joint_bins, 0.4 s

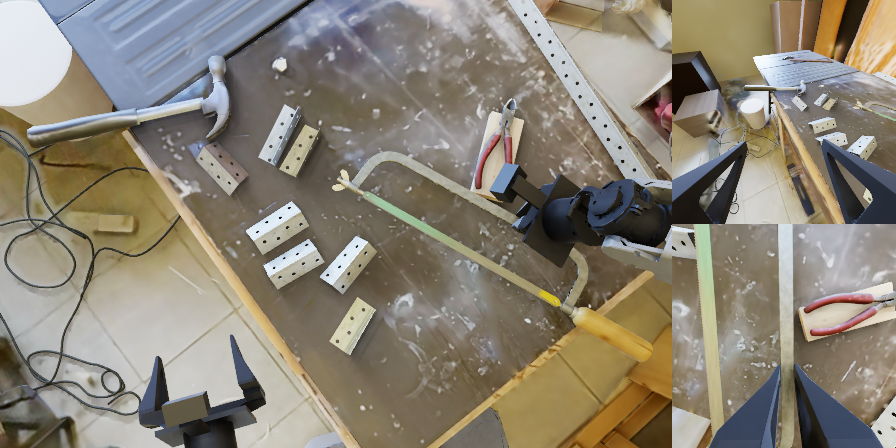R joints -59 -60 92 104 -74 -48 -7, 516 -215 65, 22 22 -95, 69 -72 -1, 16. L joints -30 4 3 -127 4 27 -1, 453 252 163, 94 1 -34, 1 -100 -2, 89. Camera 436 85 914, 17 -5 -98, -26 -97 0

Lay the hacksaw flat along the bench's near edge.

129 128 127 128 129 128 128 0 128 128 128 128 128 128 128 253
